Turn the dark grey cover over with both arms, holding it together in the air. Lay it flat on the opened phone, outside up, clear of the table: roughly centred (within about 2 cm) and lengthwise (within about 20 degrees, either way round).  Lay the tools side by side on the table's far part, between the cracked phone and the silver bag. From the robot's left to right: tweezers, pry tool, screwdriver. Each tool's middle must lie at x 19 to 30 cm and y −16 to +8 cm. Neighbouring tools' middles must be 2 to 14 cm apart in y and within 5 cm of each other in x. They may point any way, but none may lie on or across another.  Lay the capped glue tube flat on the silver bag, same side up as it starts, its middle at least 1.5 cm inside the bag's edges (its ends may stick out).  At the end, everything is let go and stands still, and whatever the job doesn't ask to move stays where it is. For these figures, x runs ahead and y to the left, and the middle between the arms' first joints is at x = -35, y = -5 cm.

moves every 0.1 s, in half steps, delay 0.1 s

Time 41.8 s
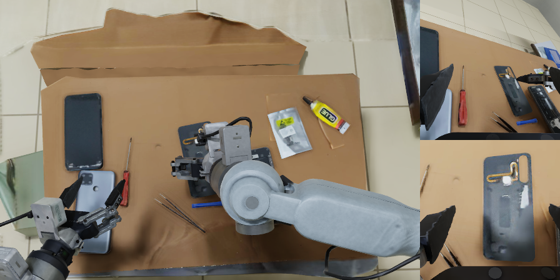C571 R494792341475585547596517521092e600728284 L452764323536536586587453484093e423743168

R502518502503500486500
R498518502503498486500
R502516504503498486500
R500512502501500490500
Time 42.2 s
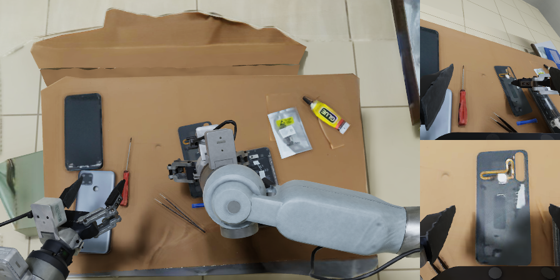C571 R494795341484586548597507521092e594730286 L452764323536536586587453484093e423743168

R502512502501500490500
R500514502503500490500
R500510502502500494500e489486519
R500506500e497484516
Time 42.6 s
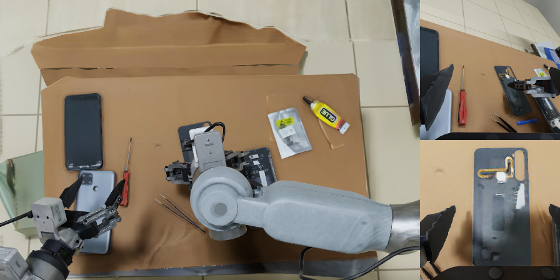C571 R494797341488587549598501521092e591730288 L452764323536536586587453484093e423743168

R504500504
hold
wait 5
R502506502500500498493
R502512502500500498493
